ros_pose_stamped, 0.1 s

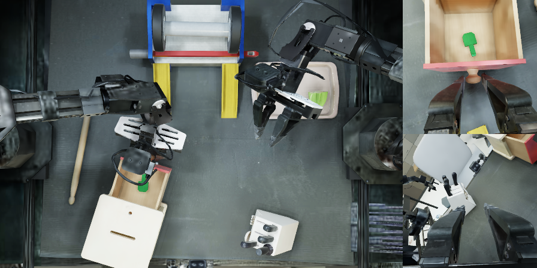R 9 -138 190, -87 35 -34, 49 59 -64, 27. L -31 114 57, -56 16 -81, 27 96 1, 25. Camera -1 1 854, 3 -1 -100, 1 -100 1
right_pose: {position: {x: 0.0093, y: -0.1384, z: 0.1902}, orientation: {x: -0.437, y: -0.693, z: 0.106, w: 0.563}}
right_gripper: {position: 0.0270}
left_pose: {position: {x: -0.0314, y: 0.1143, z: 0.0569}, orientation: {x: -0.127, y: -0.944, z: -0.045, w: 0.302}}
left_gripper: {position: 0.0251}

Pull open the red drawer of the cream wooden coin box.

right_pose: {position: {x: 0.0093, y: -0.1382, z: 0.1903}, orientation: {x: -0.437, y: -0.693, z: 0.106, w: 0.563}}
right_gripper: {position: 0.0272}
left_pose: {position: {x: -0.0312, y: 0.1138, z: 0.0568}, orientation: {x: -0.126, y: -0.945, z: -0.042, w: 0.299}}
left_gripper: {position: 0.0364}
